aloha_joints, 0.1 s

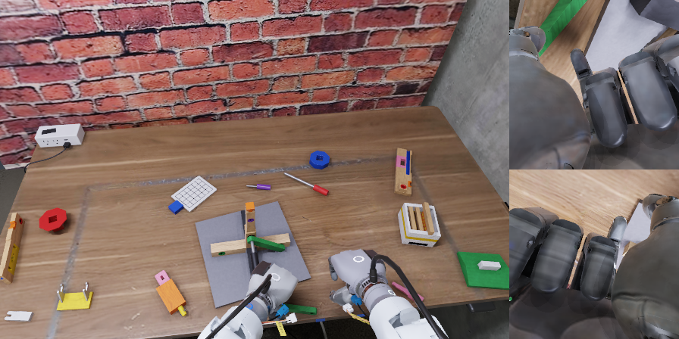R joints -81 -49 -37 -155 -97 -53 59, 322 -157 110, 6 -3 -100, -94 34 -7, 23, tips -56 -149 229, -53 -178 229, -26 -147 132, -5 -150 127, 11 -158 120. L joints 79 21 32 -136 89 -5 -42, 316 -47 54, 6 3 -100, 95 -32 5, 30, tips -73 148 216, -72 187 217, -34 149 119, -14 153 120, 4 157 115. Camera 41 66 873, 64 -10 -76, -15 -99 0
[1.373, 0.362, 0.557, -2.372, 1.552, -0.092, -0.740, 0.32, -0.073, 0.148, 0.216, -0.072, 0.187, 0.217, -0.034, 0.149, 0.119, -0.014, 0.153, 0.120, 0.004, 0.157, 0.115, -1.407, -0.860, -0.638, -2.712, -1.698, -0.928, 1.026, 0.25, -0.056, -0.149, 0.229, -0.053, -0.178, 0.229, -0.026, -0.147, 0.132, -0.005, -0.150, 0.127, 0.011, -0.158, 0.120]

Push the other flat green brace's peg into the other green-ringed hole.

[1.385, 0.330, 0.566, -2.351, 1.550, -0.063, -0.748, 0.34, -0.073, 0.149, 0.216, -0.072, 0.186, 0.217, -0.034, 0.149, 0.120, -0.014, 0.153, 0.120, 0.004, 0.157, 0.115, -1.407, -0.860, -0.638, -2.712, -1.698, -0.928, 1.026, 0.28, -0.055, -0.150, 0.229, -0.053, -0.178, 0.229, -0.026, -0.147, 0.132, -0.005, -0.150, 0.127, 0.011, -0.158, 0.120]
